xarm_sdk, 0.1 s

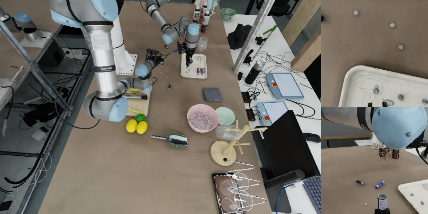R 348 -100 174, 34 88 -35, 93 -36 0, 12. L 572 -69 93, 0 0 -100, -18 98 0, 17. Camera 417 -1132 1011, -3 57 -82, 100 6 0
right.set_servo_cartesian([348.1, -99.7, 174.5, 179.9, -69.8, 69.2])
right.set_gripper_position(114)
left.set_servo_cartesian([572.1, -68.5, 92.9, 179.8, -0.2, -169.6])
left.set_gripper_position(166)

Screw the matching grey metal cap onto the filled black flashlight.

right.set_servo_cartesian([347.9, -99.8, 174.4, 179.8, -69.8, 69.3])
right.set_gripper_position(3)
left.set_servo_cartesian([575.1, -66.7, 91.0, 179.8, -0.2, -168.3])
